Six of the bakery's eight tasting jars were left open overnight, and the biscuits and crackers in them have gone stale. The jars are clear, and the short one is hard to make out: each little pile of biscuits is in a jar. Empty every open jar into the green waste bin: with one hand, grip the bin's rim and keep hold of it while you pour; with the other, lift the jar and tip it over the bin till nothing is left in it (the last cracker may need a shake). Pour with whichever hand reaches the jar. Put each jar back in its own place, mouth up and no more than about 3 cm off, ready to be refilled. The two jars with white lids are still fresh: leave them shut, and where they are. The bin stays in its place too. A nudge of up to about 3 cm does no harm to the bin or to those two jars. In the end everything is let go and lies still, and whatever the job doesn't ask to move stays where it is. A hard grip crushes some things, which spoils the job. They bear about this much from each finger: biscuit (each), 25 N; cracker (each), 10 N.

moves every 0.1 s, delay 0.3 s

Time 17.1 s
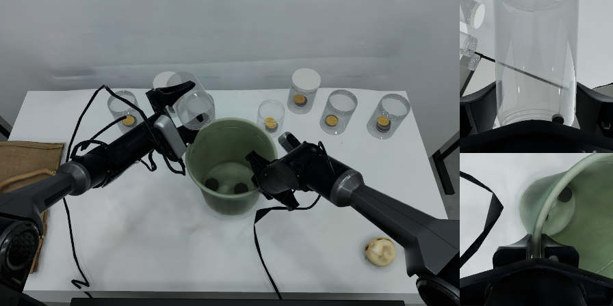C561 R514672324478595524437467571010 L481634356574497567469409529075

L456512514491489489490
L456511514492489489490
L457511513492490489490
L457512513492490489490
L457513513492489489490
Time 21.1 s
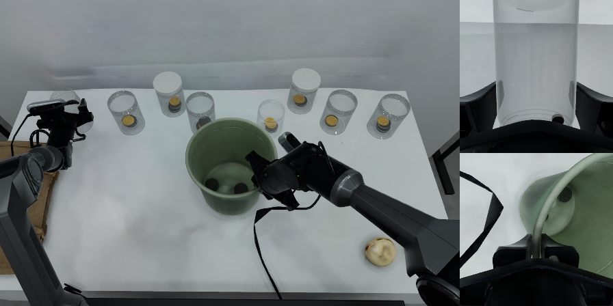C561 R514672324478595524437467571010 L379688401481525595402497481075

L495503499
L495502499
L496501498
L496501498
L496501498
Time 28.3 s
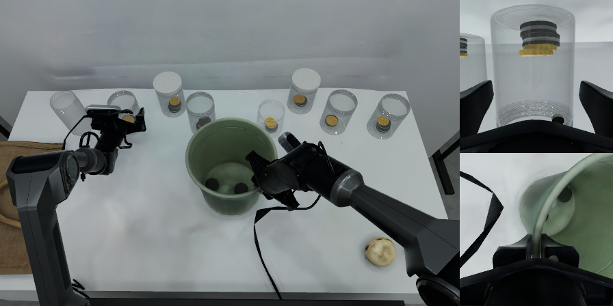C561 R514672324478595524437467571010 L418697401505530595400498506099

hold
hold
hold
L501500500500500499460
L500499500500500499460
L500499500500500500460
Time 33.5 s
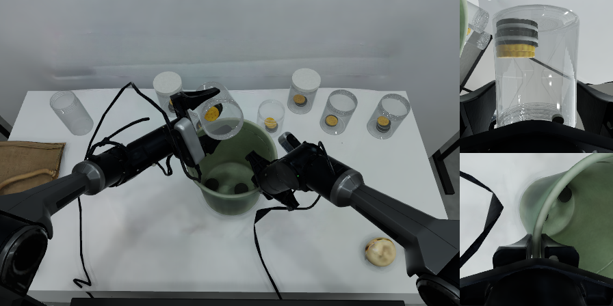C561 R514672324478595524437467571010 L495635350582501557476411538083

L499491500555499535490
L499490500560498538490
L499491500561498539490
L499491499558498537490
L499491500554498534490
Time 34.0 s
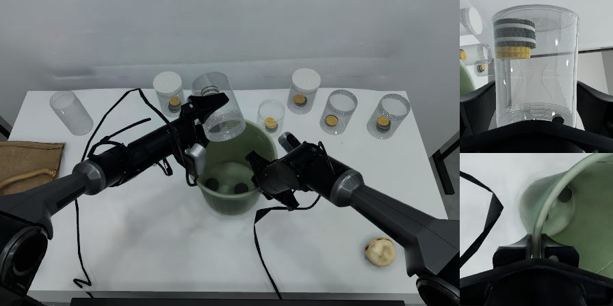C561 R514672324478595524437467571010 L496635350583501556512402484083

L499491500536499522490
L499492500519499511490
L499492500508499503490
L499492500504499500490
L499492500503499499490
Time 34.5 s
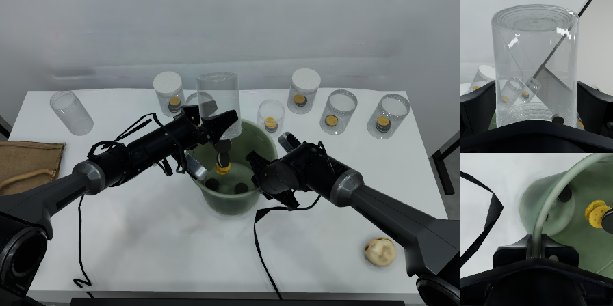C561 R514672324478595524437467571010 L495635350583501555547447430083

L498492500
L499494500
L499496500
L500498500
hold
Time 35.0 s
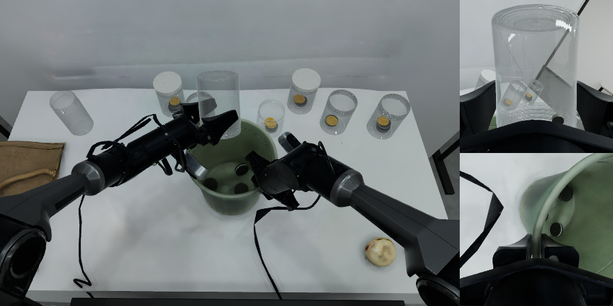C561 R514672324478595524437467571010 L495635350583500556548450428083

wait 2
L500499499489501492490
L500500499477502484490
L500500499465502476490
L500500499459502472490
L500500500456502470490
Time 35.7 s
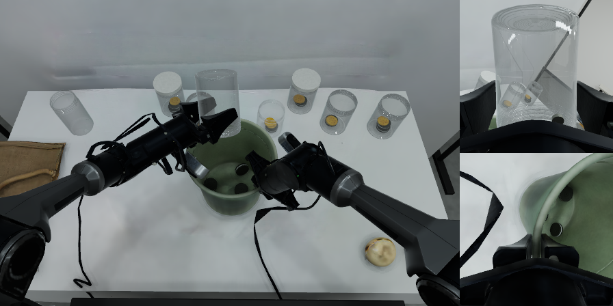C561 R514672324478595524437467571010 L495634351583499556547445431083

L500500500455502469490
L500500500455502469490
L500500500455502469490
L498501501463501474490
L496502503470501479490
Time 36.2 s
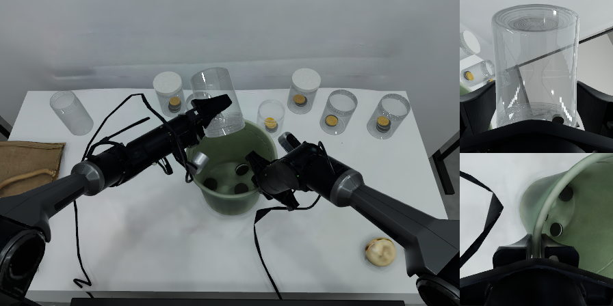C561 R514672324478595524437467571010 L495633350582499557516405474083

L489505507476498483490
L483508511478496484490
L474514517479493484490
L469519520479491484490
L465524523480490485490
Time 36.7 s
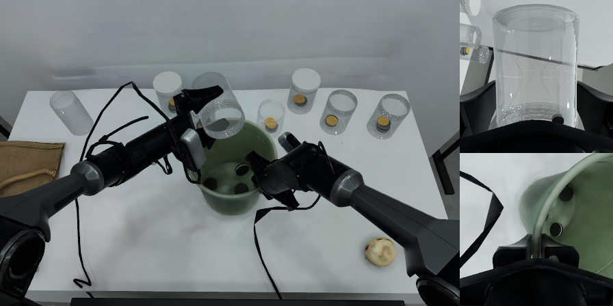C561 R514672324478595524437467571010 L495632350582498557485403518083

L464526523482489486490
L463526523484489487490
L463526523485489487490
L464527523485489487490
L464528523485489486490
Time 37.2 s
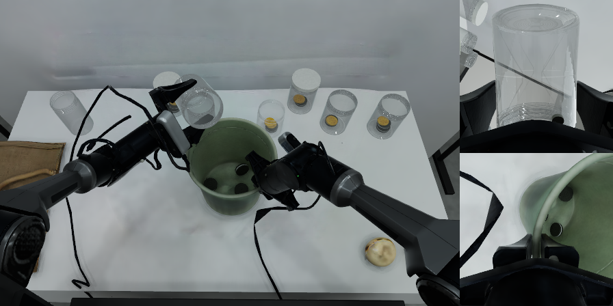C561 R514672324478595524437467571010 L483636358573498568464414536083

L465529523486488486490
L465529523486488486490
L465529523487488487490
L465528523487488487490
L465527523488488487490
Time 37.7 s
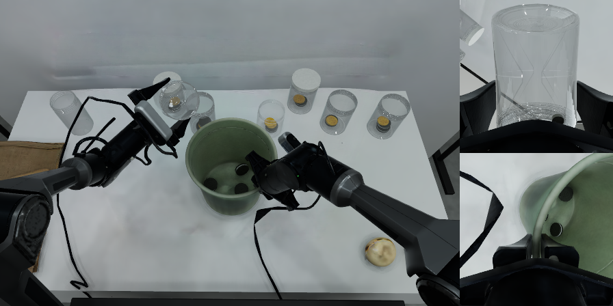C561 R514672324478595524437467571010 L471643367562499578446427542083

L466526523489488486490
L466527523489488487490
L466528524489488487490
L465529523489488487490
L465532523489487488490
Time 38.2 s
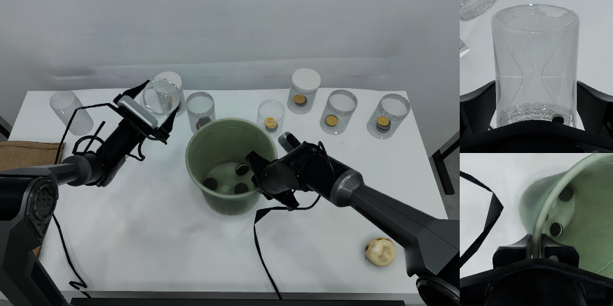C561 R514672324478595524437467571010 L457653377547503588427445541083

L465534522488487488490
L466534522488487488490
L466534521488488488490
L466534521488488488490
L466535520488488488490
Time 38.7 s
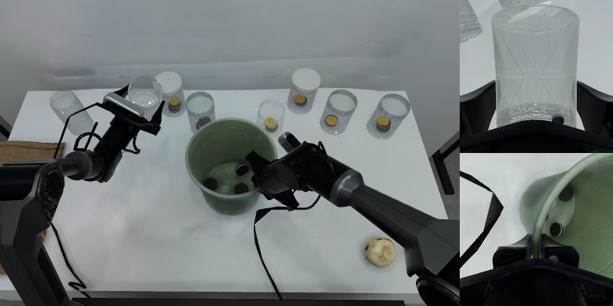C561 R514672324478595524437467571010 L445662386533508594414462533083

L466536520488487487490
L467537519488487487490
L468538518488488488490
L470540516489489489490
L473539513490490490490
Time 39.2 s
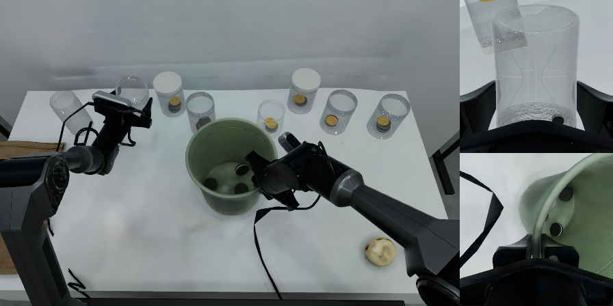C561 R514672324478595524437467571010 L432673395519517597405480522083

L480532509493493492490
L485529506494495494490
L488526504495496495490
L490525503496496496490
L491523502496497497490
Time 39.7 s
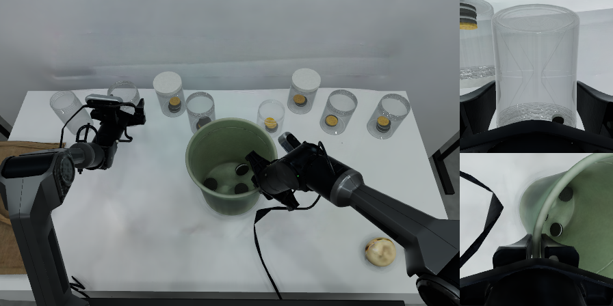C561 R514672324478595524437467571010 L423685401509526596401494511082

L492518501497498497490
L493516500497498498490
L495515500
L495516500
L495517499
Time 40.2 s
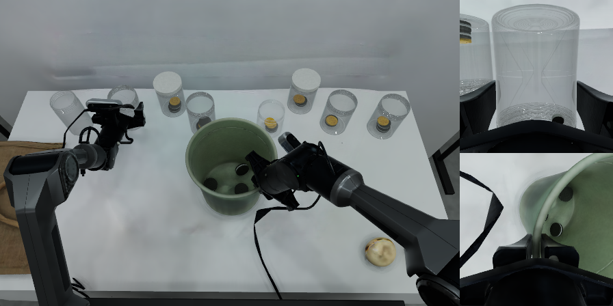C561 R514672324478595524437467571010 L421691402507528596400497508082

L495516499
L496512499
L496508500
L496504501
L496503501
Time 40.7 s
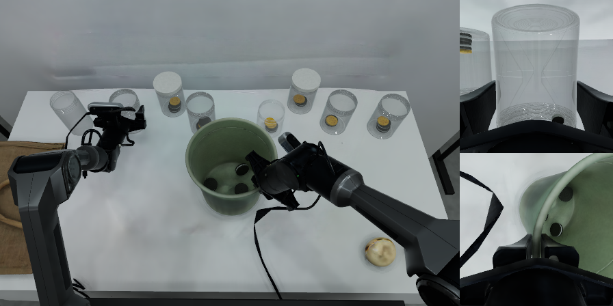C561 R514672324478595524437467571010 L421696402506531595400499507082

L496503500
L496504500
L497503500
L498502500
hold
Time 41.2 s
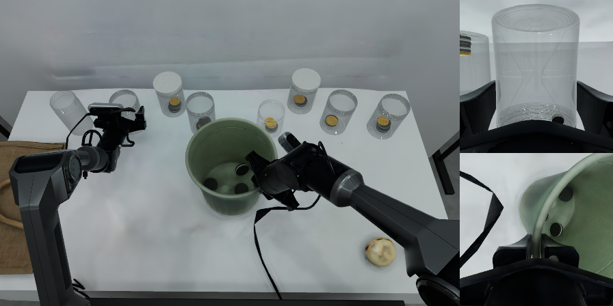C561 R514672324478595524437467571010 L420696402506531595400499506082

hold
hold
hold
L501501500500500500519
L501501500500500499519
L501500499500500499515
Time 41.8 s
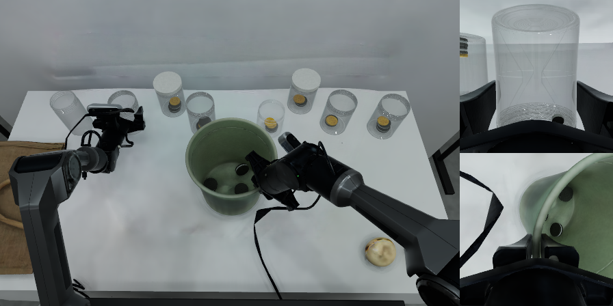C561 R514672324478595524437467571010 L419697402505531595400499506082

L500501499
hold
hold
hold
L500498491
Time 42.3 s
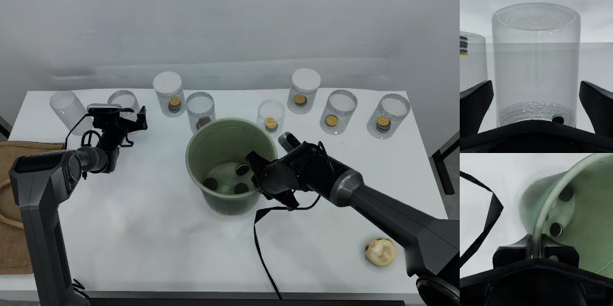C561 R514672324478595524437467571010 L419697402505530595400500506099

L499495484
L499491473
L499485468
L502481464501502501500
L505481463501503502500
L514483465500506502500
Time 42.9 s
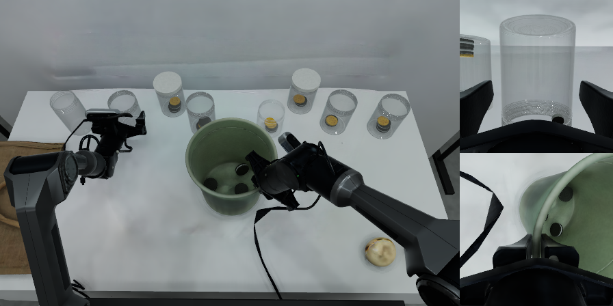C561 R514672324478595524437467571010 L419697396505532595400501505099

L521485468500509502500
L530487474500512501500
L537489478500514501500
L542490486500516500500
L546491490500517500500
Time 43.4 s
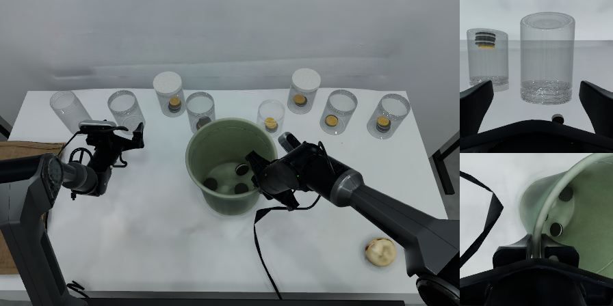C561 R514672324478595524437467571010 L422691383511532594401501511099

L547492496500517500500
L547493499500517500500
L546494504500516500500
L544495507500516501500
L544499508500515501500
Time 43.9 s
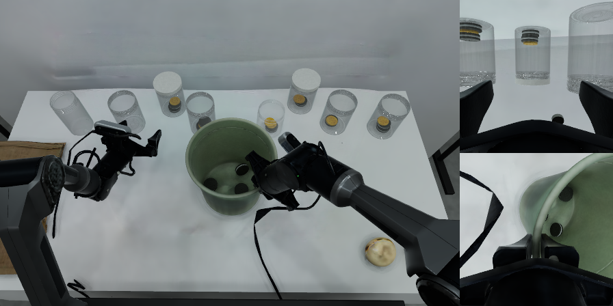C561 R514672324478595524437467571010 L438688378531532590405501533099

L541504508499514501500
L530506505498510501500
L525508505498507502500
L521508505499506502500
L520508506499505502500
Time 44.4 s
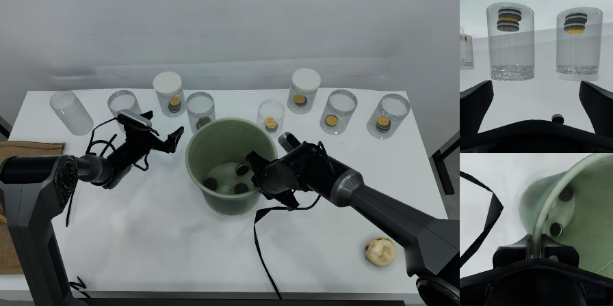C561 R514672324478595524437467571010 L455685381550529582414500552099

L518507505499505501500
L512506503498503501500
L509507503
L508508504
L508509505499501502500
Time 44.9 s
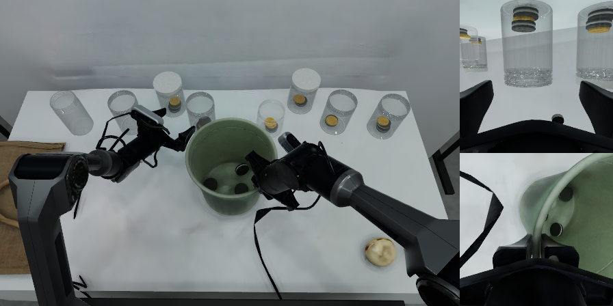C561 R514672324478595524437467571010 L463686383556529578419500558099

L508508505
L508508505
L508508505499501501500
L506506503
L503505502
